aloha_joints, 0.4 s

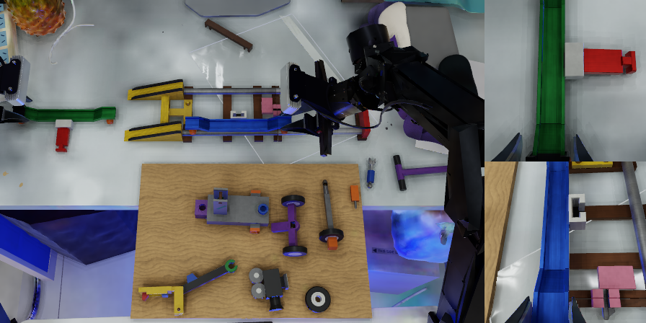R joints 11 117 80 -36 -49 -71, 391 -98 56, 3 76 -65, 100 -3 1, 22. L joints 18 136 118 -80 33 115, 437 357 36, 4 -57 -82, -100 3 -7, 32. Camera -5 -2 855, 37 -2 -93, -4 -100 1
[0.318, 2.378, 2.058, -1.401, 0.579, 2.008, 0.37, 0.188, 2.038, 1.388, -0.633, -0.855, -1.245, 0.25]

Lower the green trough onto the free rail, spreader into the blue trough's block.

[0.318, 2.378, 2.058, -1.401, 0.579, 2.008, 0.38, 0.188, 2.035, 1.382, -0.630, -0.872, -1.242, 0.00]
